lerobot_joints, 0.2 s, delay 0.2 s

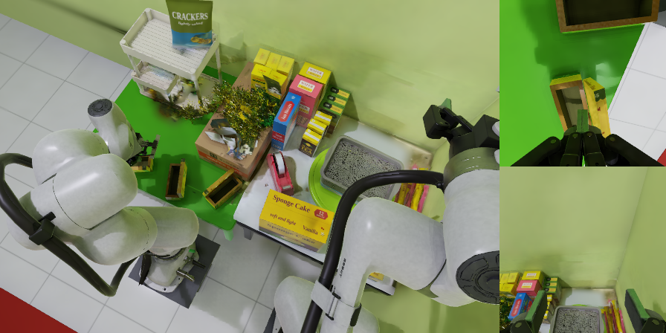R joints 0 -61 -4 -130 0 134 -2, 370 -290 741, 91 0 -42, 0 -100 0, 91. L joints 25 -17 30 -166 17 149 112, 215 512 97, 0 0 -100, -95 -32 1, 0. Camera -68 -78 1239, 35 17 -92, 43 -90 0
{"right_j1.pos": 0.5, "right_j2.pos": -61.4, "right_j3.pos": -4.4, "right_j4.pos": -129.9, "right_j5.pos": -0.2, "right_j6.pos": 133.8, "right_j7.pos": -1.8, "right_grip.pos": 100, "left_j1.pos": 24.6, "left_j2.pos": -17.4, "left_j3.pos": 30.2, "left_j4.pos": -166.0, "left_j5.pos": 17.5, "left_j6.pos": 149.4, "left_j7.pos": 111.7, "left_grip.pos": 0}

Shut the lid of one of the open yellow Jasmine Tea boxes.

{"right_j1.pos": 0.5, "right_j2.pos": -61.4, "right_j3.pos": -4.4, "right_j4.pos": -129.9, "right_j5.pos": -0.2, "right_j6.pos": 133.8, "right_j7.pos": -1.8, "right_grip.pos": 100, "left_j1.pos": 32.3, "left_j2.pos": -22.1, "left_j3.pos": 32.5, "left_j4.pos": -169.6, "left_j5.pos": 22.9, "left_j6.pos": 148.3, "left_j7.pos": 110.4, "left_grip.pos": 0}
